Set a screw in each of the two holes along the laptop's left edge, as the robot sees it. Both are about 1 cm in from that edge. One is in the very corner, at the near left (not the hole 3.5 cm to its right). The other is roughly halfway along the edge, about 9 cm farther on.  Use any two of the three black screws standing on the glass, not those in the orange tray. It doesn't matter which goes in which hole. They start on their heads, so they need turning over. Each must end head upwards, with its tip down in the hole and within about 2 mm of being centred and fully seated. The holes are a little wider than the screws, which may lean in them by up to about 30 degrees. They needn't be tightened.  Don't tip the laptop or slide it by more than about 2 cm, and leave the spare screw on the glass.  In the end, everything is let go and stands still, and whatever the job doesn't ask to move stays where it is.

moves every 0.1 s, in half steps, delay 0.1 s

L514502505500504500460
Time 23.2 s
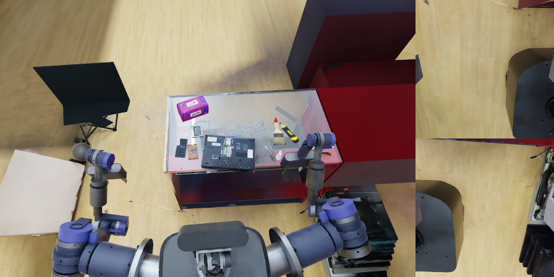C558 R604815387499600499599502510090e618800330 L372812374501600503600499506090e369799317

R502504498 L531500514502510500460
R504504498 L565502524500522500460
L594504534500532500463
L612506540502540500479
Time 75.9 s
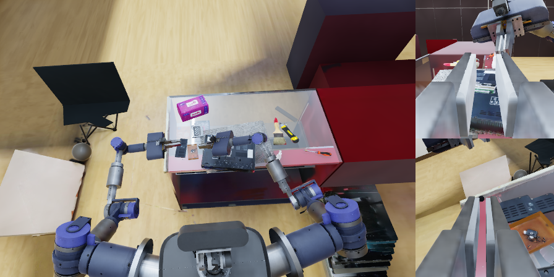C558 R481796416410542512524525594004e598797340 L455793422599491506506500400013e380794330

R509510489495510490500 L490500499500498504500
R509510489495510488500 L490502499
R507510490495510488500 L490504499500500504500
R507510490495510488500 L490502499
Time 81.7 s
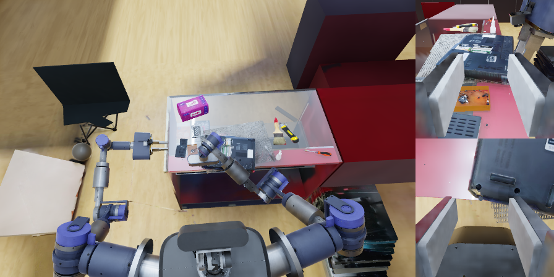C558 R486822402497597526599500510037e558782344 L441798417599516507507501400030e370795326

L567562452
L575566453500502502500
L579568457498504502500
L581568461
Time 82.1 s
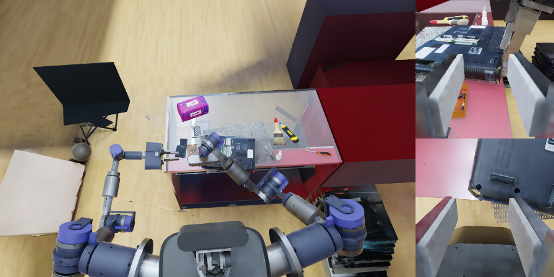C558 R486822402497597526599500510037e558782344 L456812408599517504504500400030e377800317

L576562469
L570558477
L557544488500502500500
L545534493e534498504
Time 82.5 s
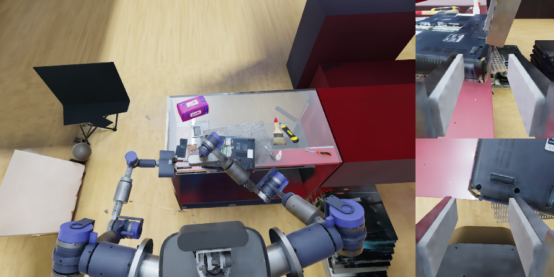C558 R486822402497597526599500510037e558782344 L471824402599517503503499400030e385803314

L532524496
L524514500
L512508501
L506504500
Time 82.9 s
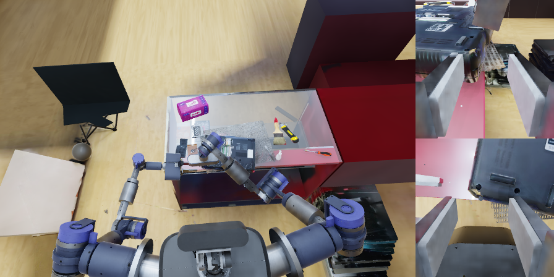C558 R486822402497597526599500510037e558782344 L476828402599517503503499400030e389803314

hold
hold
hold
hold
R500500498500502500475
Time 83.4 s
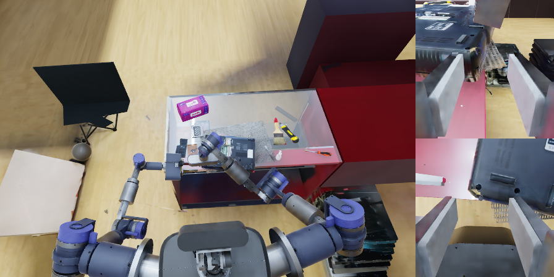C558 R486822402497597526599500510037e558782344 L477829402599517503503499400030e390803314

R500502498498504500475
R498508498498508500494
R498512498500514500500
R498514496500516500500
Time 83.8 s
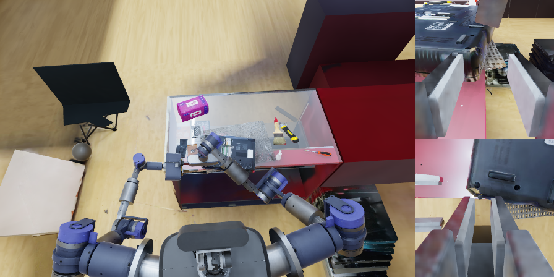C558 R486823402499597525600500503011e557781344 L477829402599517503503500400030e390803314

R498516496498518500500e494494504
R498516498498516498500e495492508
R498512500500512498500
R498510500500510500500
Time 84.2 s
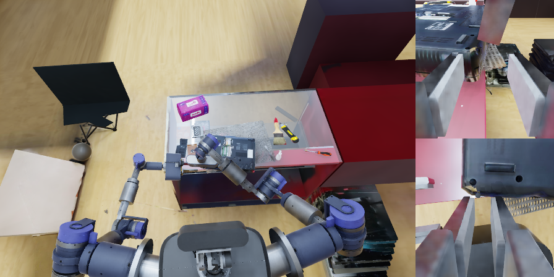C558 R486827401503597524600500491011e555780343 L477829402599517503503500400030e390803314

R500508500500506500500
R500506500
hold
R500502500
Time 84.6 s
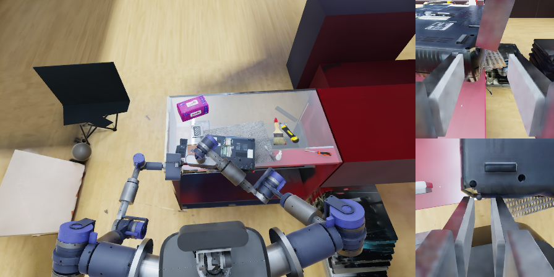C558 R486828401503597524599500488011e555780343 L477829402599517503503500400030e390803314

Re507496513
Re507496513
hold
hold
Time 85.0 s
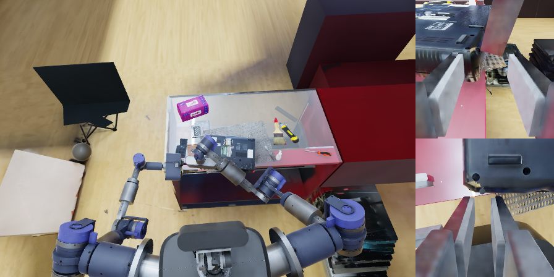C558 R485829400503597524599500488011e555780344 L477829402599517503503500400030e390803314

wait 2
R500500502
R502502504
R502502504
hold
R500500502
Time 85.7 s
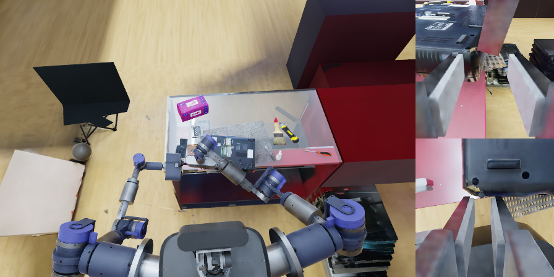C558 R485829401503597524599500488011e556780344 L477829402599517503503500400030e390803314

hold
R500502502
Re505496510
Re505496510
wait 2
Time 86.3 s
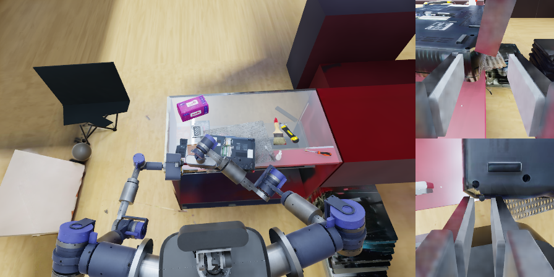C558 R485829402503597524599500488011e556780345 L477829402599517503503500400030e390803314

hold
hold
R500502500
hold
R500502500
R500502500
R500502498
R500502498
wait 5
R500502500
hold
R502502500
R500502500
R500502498
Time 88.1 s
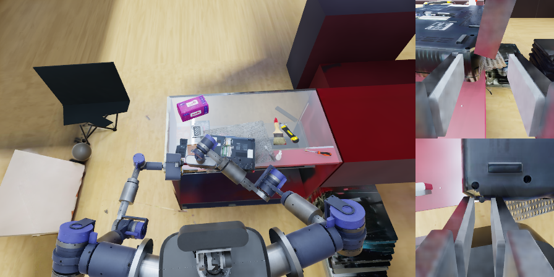C558 R485829402503597525599500488011e557780345 L477829402599517503503500400030e390803314

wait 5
R500500500500500500495
R500500500500500500495
R500500500500500500495
hold
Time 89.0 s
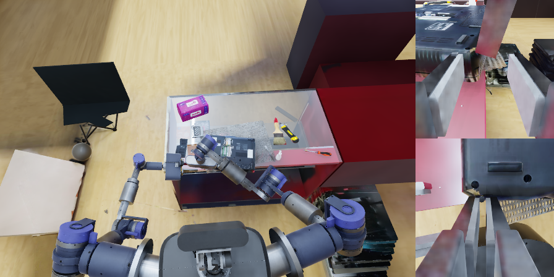C558 R485830402503597525599500488004e557780345 L477829402599517503503500400030e390803314

hold
R500500500500500500508
hold
hold
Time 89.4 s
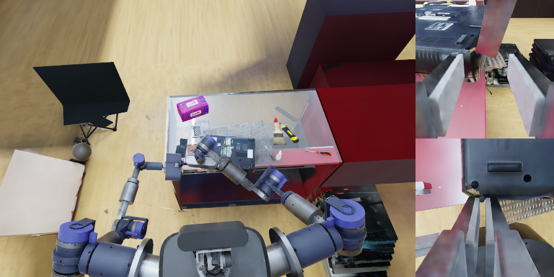C558 R485830402503597525599500488004e557780345 L477829402599517503503500400030e390803314

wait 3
R500498500
R500494500
R500492500
R500490500
R500488502
R500490502
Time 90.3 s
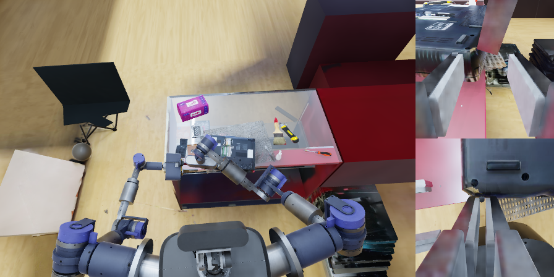C558 R485828401503597525599500488004e557779346 L477829402599517503503500400030e390803314

R498492504
R498494506
R497496508
R497498510
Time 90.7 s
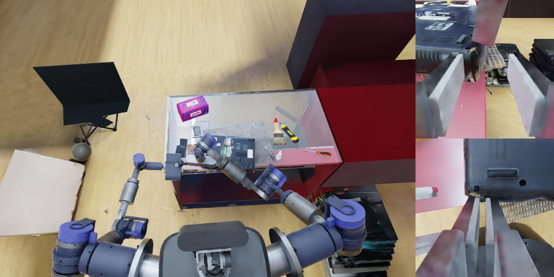C558 R485827403503597525599500488004e556778346 L477829402599517503503500400030e390803314

R497500508
R498502506
R498502504
R498502502
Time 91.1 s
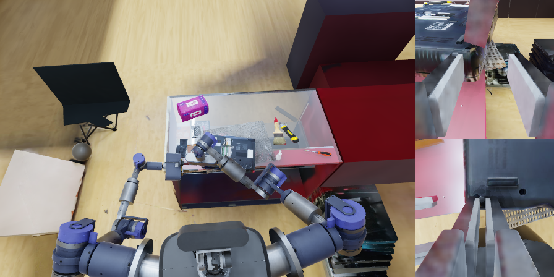C558 R485827404504597524599499488004e556778347 L477829402599517503503500400030e390803314

R500502502
R500502500
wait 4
R498500500
R496502500
R496502500
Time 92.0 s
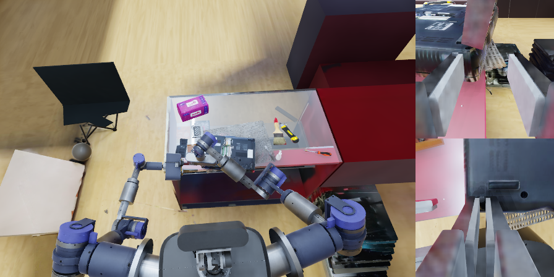C558 R485828404504597524599499488004e556778347 L477829402599517503503500400030e390803314

R498502498
hold
R498502500
hold
hold
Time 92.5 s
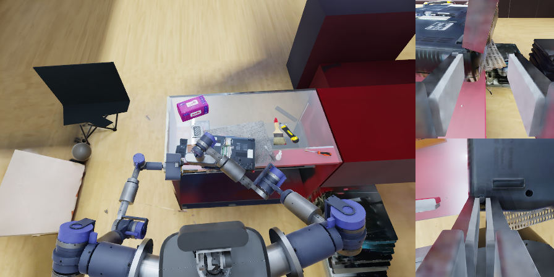C558 R484828404503597524599500488004e555778347 L477829402599517503503500400030e390803314

hold
hold
hold
R500502500
hold
hold
R500502500
hold
R500502498
R500500500
R500500500
hold
hold
R500500498
R502500498
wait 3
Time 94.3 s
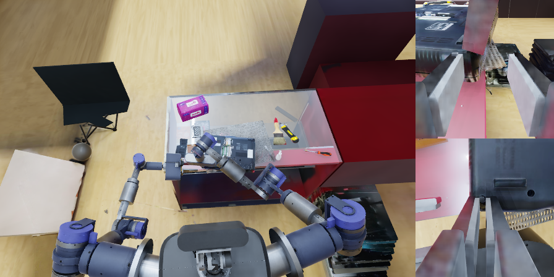C558 R484828404503597525599500488004e555778347 L477829402599517503503500400030e390803314

hold
hold
R502500498
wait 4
R502500502
R504500502
hold
hold
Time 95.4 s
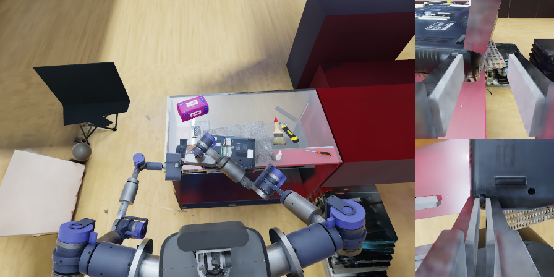C558 R484828404503597525599500488004e556778347 L477829402599517503503500400030e390803314

hold
hold
R502500502
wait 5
R500500500500500500514
R500500500500500500507
hold
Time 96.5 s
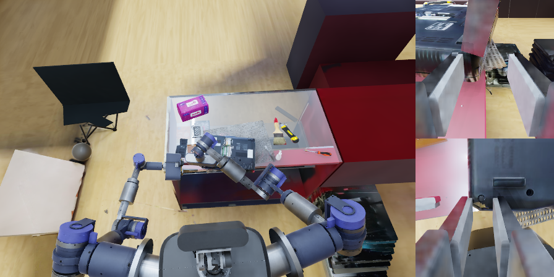C558 R484828404503597525599500488013e556778347 L477829402599517503503500400030e390803314

hold
hold
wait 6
R500486500 L494496500
R500472500 L488492499
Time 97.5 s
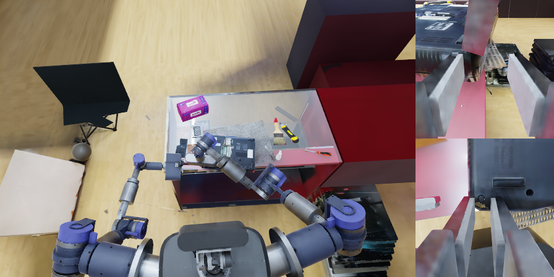C558 R485828404503597525599500488011e556777347 L477828402599517503503500400030e389803314

R499442490 L474486498
R499414484 L462478499
R499424482 L466480500
R501442480 L474484498
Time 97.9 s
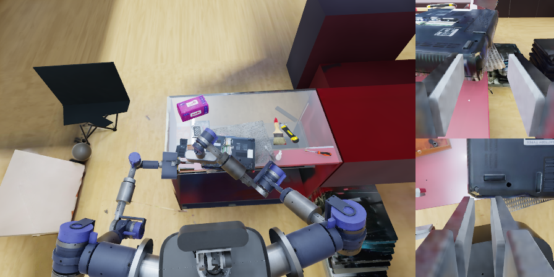C558 R486813402504597525599499488011e554775349 L470824402598517503503500400030e386803313

R501460482 L480490499
R499472486 L486494499
R499484492 L494496500
R500492496 L496498500
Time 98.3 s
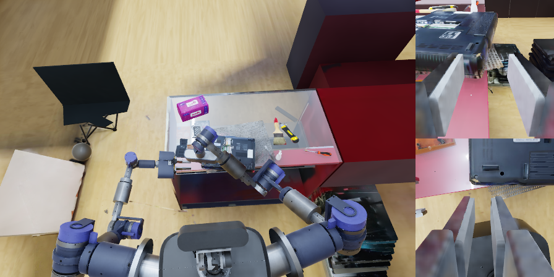C558 R486807398504597525599499488011e553773350 L467822402598517503503500400030e385803313

hold
hold
hold
hold
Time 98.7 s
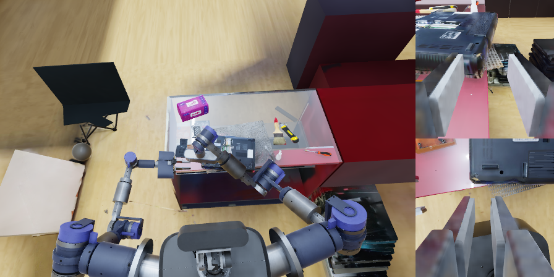C558 R486807398504597525599499488011e553773350 L467822402598517503503500400030e384803313

hold
hold
hold
hold
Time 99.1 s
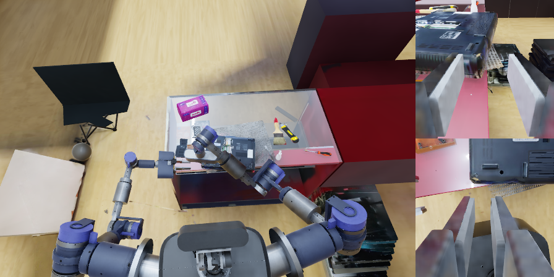C558 R486807398504597525599499488011e553773350 L467822402598517503503500400030e384803313

hold
hold
hold
hold
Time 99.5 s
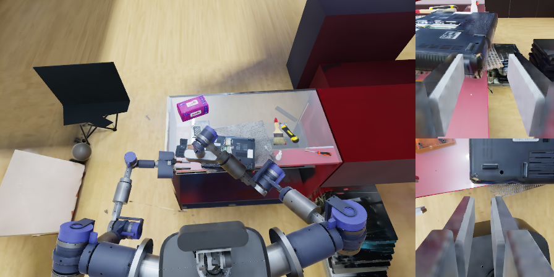C558 R486807398504597525599499488011e553773350 L467822402598517503503500400030e384803313

hold
hold
hold
hold
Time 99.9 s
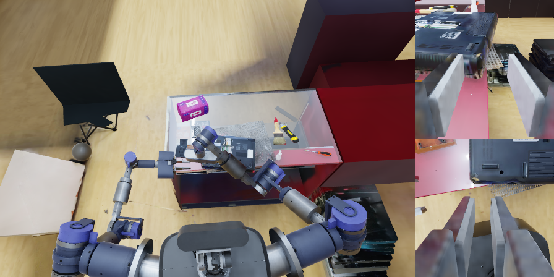C558 R486807398504597525599499488011e553773350 L467822402598517503503500400030e384803313

done
